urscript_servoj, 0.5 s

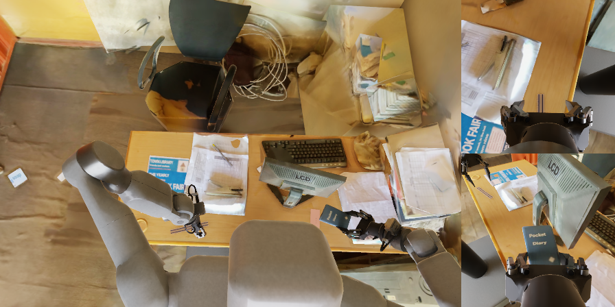R joints 13 -22 -85 107 43 7 -42, 279 -380 190, 36 56 -75, 84 -55 0, 67. L joints -43 -58 131 -120 -81 18 -14, 268 153 95, 6 -23 -97, -97 -26 0, 89. Camera 13 33 1465, 38 1 -93, 4 -100 0
servoj([0.2317, -0.3831, -1.4842, 1.8689, 0.7549, 0.1165, -0.7295]) # right
rq_move(65) # right
servoj([-0.7444, -1.0102, 2.2835, -2.0890, -1.4105, 0.3062, -0.2357]) # left
rq_move(1) # left

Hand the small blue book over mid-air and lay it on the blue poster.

servoj([0.2298, -0.2805, -1.4922, 1.9904, 0.6892, 0.0462, -0.6542]) # right
rq_move(180) # right
servoj([-0.7555, -0.9914, 2.1846, -2.1518, -1.4392, 0.3041, -0.2601]) # left
rq_move(0) # left
